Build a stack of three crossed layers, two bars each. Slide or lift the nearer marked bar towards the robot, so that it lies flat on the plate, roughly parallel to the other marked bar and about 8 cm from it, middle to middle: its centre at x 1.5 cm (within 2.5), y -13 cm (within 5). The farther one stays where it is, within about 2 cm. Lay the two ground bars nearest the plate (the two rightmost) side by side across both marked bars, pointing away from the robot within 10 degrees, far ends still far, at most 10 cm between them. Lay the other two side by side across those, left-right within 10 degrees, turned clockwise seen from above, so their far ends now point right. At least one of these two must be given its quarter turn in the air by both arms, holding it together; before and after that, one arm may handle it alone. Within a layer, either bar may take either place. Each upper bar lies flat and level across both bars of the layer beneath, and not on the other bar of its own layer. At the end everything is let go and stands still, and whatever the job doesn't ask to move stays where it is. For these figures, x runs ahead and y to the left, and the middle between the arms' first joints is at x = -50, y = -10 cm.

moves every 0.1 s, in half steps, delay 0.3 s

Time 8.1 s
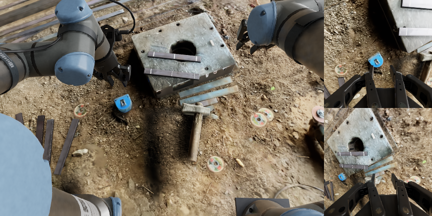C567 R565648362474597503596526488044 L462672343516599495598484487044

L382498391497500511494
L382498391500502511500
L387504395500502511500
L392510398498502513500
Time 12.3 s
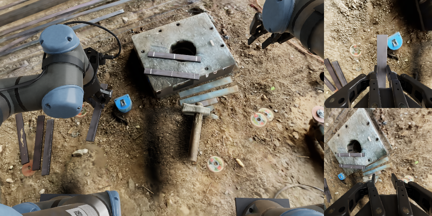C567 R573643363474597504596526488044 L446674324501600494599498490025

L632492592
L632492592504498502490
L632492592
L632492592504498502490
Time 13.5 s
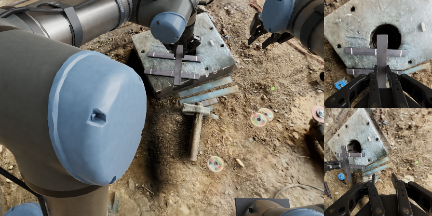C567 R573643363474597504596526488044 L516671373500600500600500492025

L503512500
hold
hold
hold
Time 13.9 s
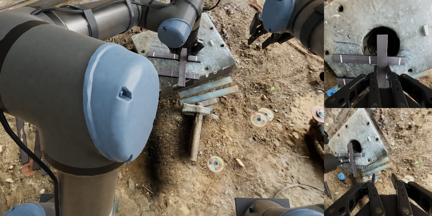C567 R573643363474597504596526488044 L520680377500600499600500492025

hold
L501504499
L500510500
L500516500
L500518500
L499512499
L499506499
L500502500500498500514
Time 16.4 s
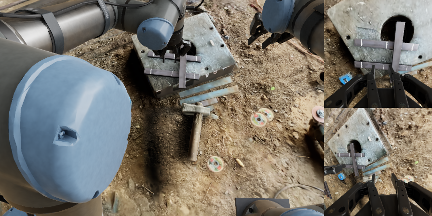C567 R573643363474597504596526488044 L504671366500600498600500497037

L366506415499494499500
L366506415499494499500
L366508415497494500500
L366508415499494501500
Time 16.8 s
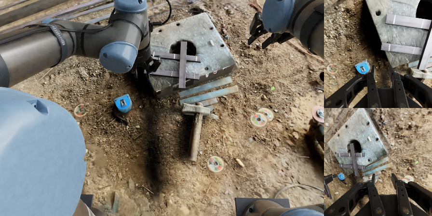C567 R573643363474597504596526488044 L479672350500600496600500501037

L365508416499492501500
L365506416497492500500
L366508415497492500500
L366508415497494500500
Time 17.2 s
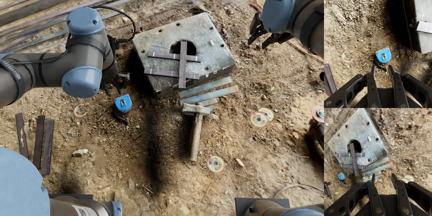C567 R573643363474597504596526488044 L455674335500600495600500505037

L366508415497494500500
L366508415497494500500
L366508412497492500500
L372514415497492500500
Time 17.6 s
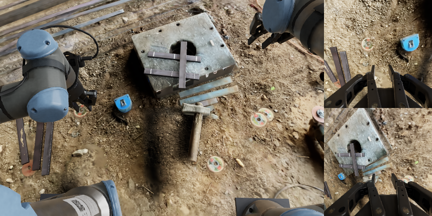C567 R573643363474597504596526488044 L433675321501600493600500509037

L373518419497494500500
L405546438
L430568456500496500500
L471570478
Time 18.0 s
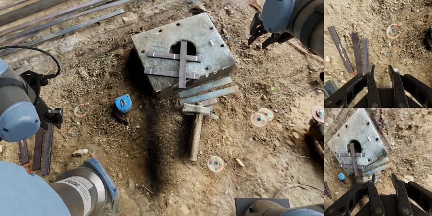C567 R573643363474597504596526488044 L409677306501600492599500513037

L485554490
L501526499
L501512499
hold
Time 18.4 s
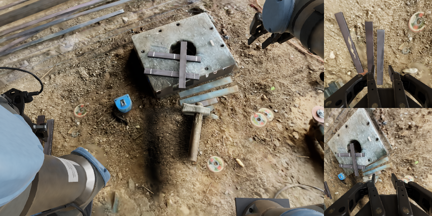C567 R573643363474597504596526488044 L394688297501600491599500515037

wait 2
L498506516
L496512534500500497500
L493528571502502496500
L491538592502502493500
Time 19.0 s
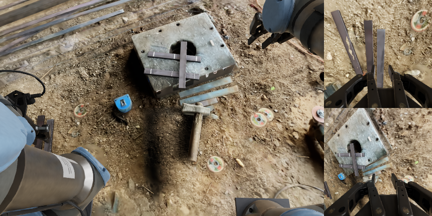C567 R573643363474597504596526488044 L395690297501600491599500516037

L491544580
L494540552
L498524518
L498510510
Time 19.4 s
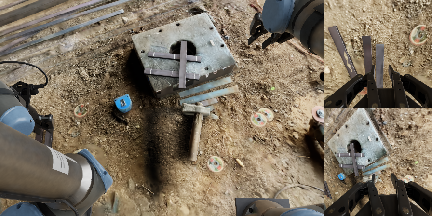C567 R573643363474597504596526488044 L393695309504600492599497515037

hold
hold
hold
hold
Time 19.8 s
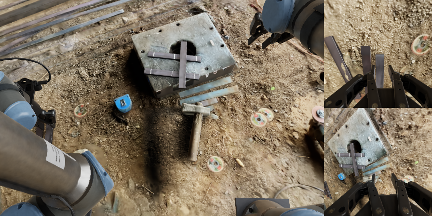C567 R573643363474597504596526488044 L393699313505600492599496515037

L500508500
L501516499
L501520499
L503520497
L501512499
L501508499
L496502498500500500491
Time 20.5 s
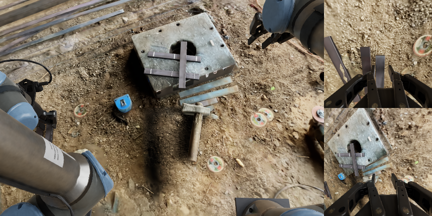C567 R573643363474597504596526488044 L393702313505600492599496515037

L492500497500500500491
L493498498500500500463
L497498500500500500471
L499482501500500500472
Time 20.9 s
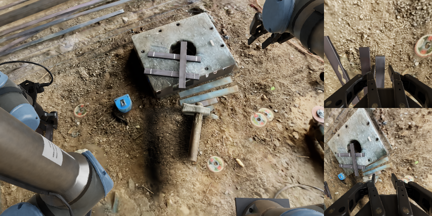C567 R573643363474597504596526488044 L393703313505600492599496515033

L499466501500500500475
L500424503501502501475
L503396503501504501475
L528372520503506503490
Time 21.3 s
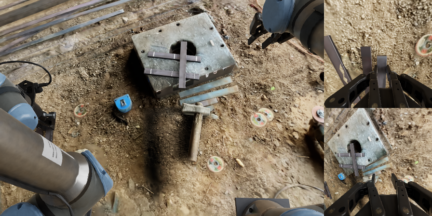C567 R573643363474597504596526488044 L392702313505600492599496515025

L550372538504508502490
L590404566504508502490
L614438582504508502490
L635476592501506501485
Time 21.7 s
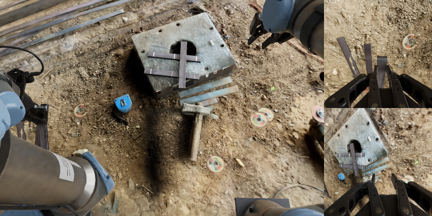C567 R573643363474597504596526488044 L395683315504600492599497512024

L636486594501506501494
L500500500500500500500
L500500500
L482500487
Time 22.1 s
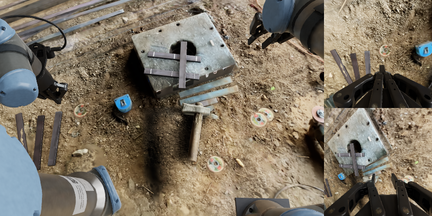C567 R573643363474597504596526488044 L415672329503600494600497508000

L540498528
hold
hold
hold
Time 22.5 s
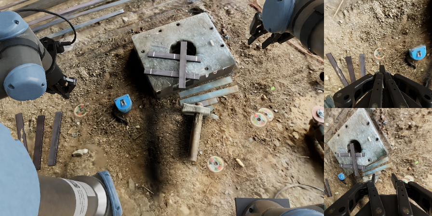C567 R573643363474597504596526488044 L418672332503600495600497508000

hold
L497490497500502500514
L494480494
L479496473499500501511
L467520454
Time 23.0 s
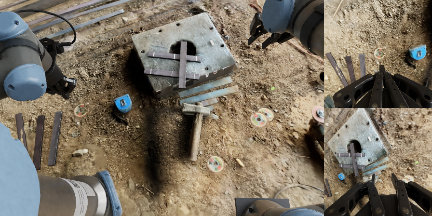C567 R573643363474597504596526488044 L418672332503600494600497508000

L445556422500498503509
L433570406500500503511
L429576399500500503522
L433570406497500503512
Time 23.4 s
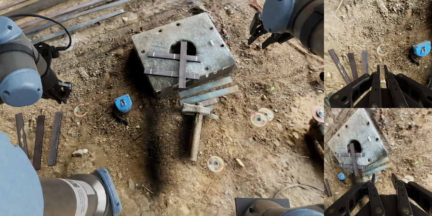C567 R573643363474597504596526488044 L415672327503600494600498508011

L452552432499500501514
L467536454499500501505
L486516480
L495506491
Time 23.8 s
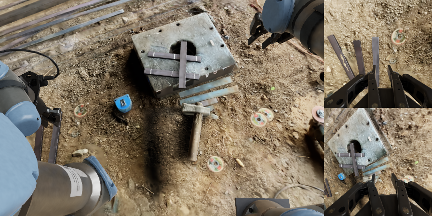C567 R573643363474597504596526488044 L403685311501600494600500508032

hold
hold
hold
hold
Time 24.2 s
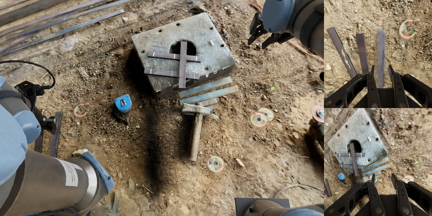C567 R573643363474597504596526488044 L399689305500600493600500508037

L500518500499500499500
L501534499499498496500
L501554499499498493500
L502562496499498493500
L502554496
L502540496
L501518499
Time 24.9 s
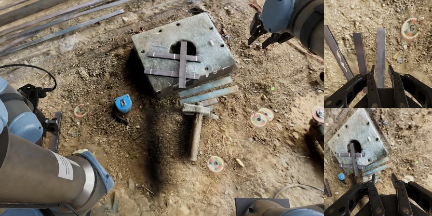C567 R573643363474597504596526488044 L399695305503600493600498509037

L501510499
L501502499500500500463
L501500499500500500463
L501500499500500500463
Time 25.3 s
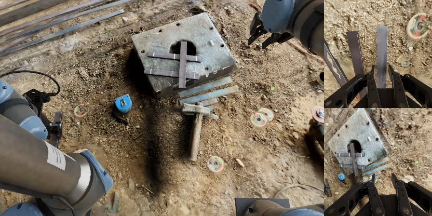C567 R573643363474597504596526488044 L399702304504600492600497509037

L501500499500500500475
L500486500500500500475
L500470500500500500475
L500434503
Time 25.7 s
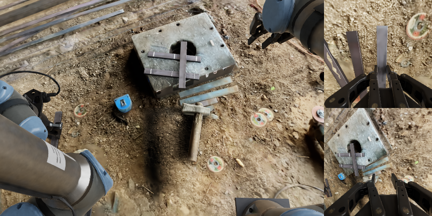C567 R573643363474597504596526488044 L399702304504600492600497509024

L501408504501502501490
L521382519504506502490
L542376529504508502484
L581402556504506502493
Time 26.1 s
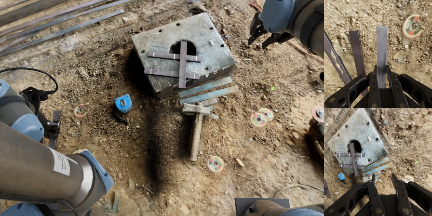C567 R573643363474597504596526488044 L400695304504600492600496509020

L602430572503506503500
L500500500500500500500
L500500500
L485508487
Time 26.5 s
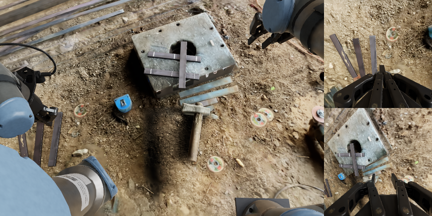C567 R573643363474597504596526488044 L409675311503600494600497505000

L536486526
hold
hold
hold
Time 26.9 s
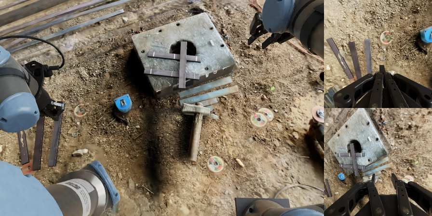C567 R573643363474597504596526488044 L412674313503600494600497505000

L497492497501500501514
L496482496500500503506
L482504487500498503516
L469532479499498501505
L451568466499496501524
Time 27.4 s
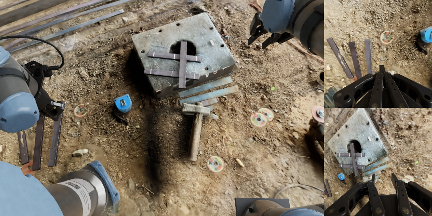C567 R573643363474597504596526488044 L412673312503600494600498505005

L444582462497496503519
L454572466497496503520
L467550477497498503509
L485520490499500501505
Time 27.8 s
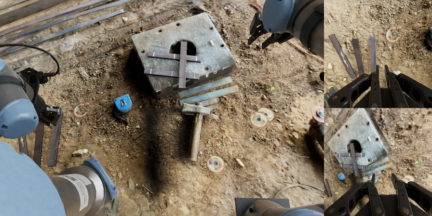C567 R573643363474597504596526488044 L405680308501600494600499507022

L493510496
hold
hold
hold
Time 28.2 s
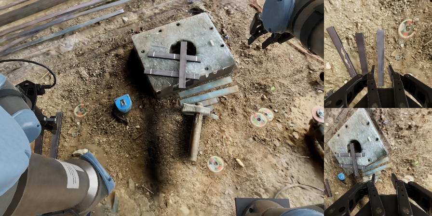C567 R573643363474597504596526488044 L400688305500600492600501508036

hold
L500518497500498497500
L502536496
L502558493500500494500
L500564494500500494500
L500554494
L502540496
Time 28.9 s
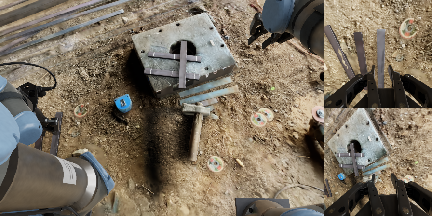C567 R573643363474597504596526488044 L400691304501600492600499509036

L501520499
L501510499
L500500500500500500463
L500500500500500500463
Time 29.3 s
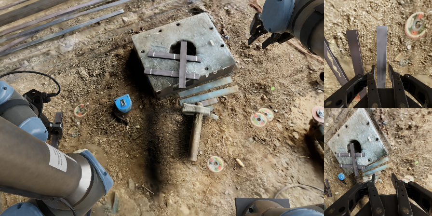C567 R573643363474597504596526488044 L400701303504600493600497509036

L500498500500500500463
L500498500500500500475
L500498500500500500475
L499500501500500500475
